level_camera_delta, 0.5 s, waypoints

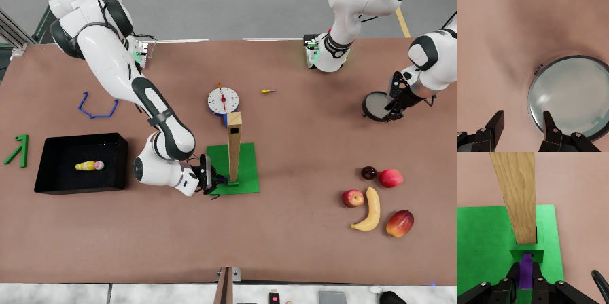R -48 881 190, 67 74 6, 8 1 -100, 19. L 681 844 475, 0 100 0, 38 0 92, 51. Camera 939, -1 94 33, 100 2 0

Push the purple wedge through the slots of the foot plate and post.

R512500500499500500481 L500500500500500500499
